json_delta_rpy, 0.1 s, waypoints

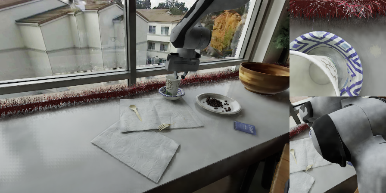R 596 -285 120, 2 12 -99, -37 -92 -12, 30. Camera 169 423 405, 62 -63 -46, -70 -71 2

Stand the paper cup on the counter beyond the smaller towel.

{"arm": {"position": {"x": 4.2, "y": 1.4, "z": -12.0}, "rotation": {"roll": -0.8, "pitch": -0.9, "yaw": 0.2}, "grip": 0.41}}
